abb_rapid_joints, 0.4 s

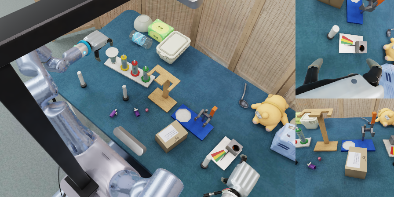R joints 8 -68 4 -106 -80 79 -12, 329 -338 168, 35 36 -87, 93 -3 36, 99, tips 5 44 132, 6 159 139, -7 87 84, -25 86 81, -44 91 80. L joints -23 -57 -12 -102 48 60 28, 402 442 152, 20 -8 -98, 97 15 18, 89, tips -1 42 137, -1 148 145, 11 83 87, 29 84 82, 48 90 80. Camera -112 -302 1196, 38 34 -86, 67 -74 0
T_ROB_R: MoveAbsJ [7.9,-68.3,4.2,-106.4,-80.1,79.2,-12.4], vmax, fine, tool0;
T_ROB_R: g_MoveTo 99.0;
T_ROB_R: Set_thumb [5.1,43.6,131.7];
T_ROB_R: Set_index [5.7,158.5,138.7];
T_ROB_R: Set_middle [-6.9,86.9,83.8];
T_ROB_R: Set_ring [-25.1,86.3,80.8];
T_ROB_R: Set_little [-44.3,91.0,80.2];
T_ROB_L: MoveAbsJ [-23.0,-57.4,-11.5,-102.3,48.5,60.2,28.4], vmax, fine, tool0;
T_ROB_L: g_MoveTo 88.7;
T_ROB_L: Set_thumb [-1.2,42.4,136.9];
T_ROB_L: Set_index [-1.4,148.2,145.2];
T_ROB_L: Set_middle [11.1,82.6,86.8];
T_ROB_L: Set_ring [28.9,83.6,82.2];
T_ROB_L: Set_little [47.7,89.6,79.9];

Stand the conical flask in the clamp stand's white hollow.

T_ROB_L: MoveAbsJ [-34.9,-57.3,-11.1,-92.0,32.9,45.6,33.1], vmax, fine, tool0;
T_ROB_L: g_MoveTo 85.4;
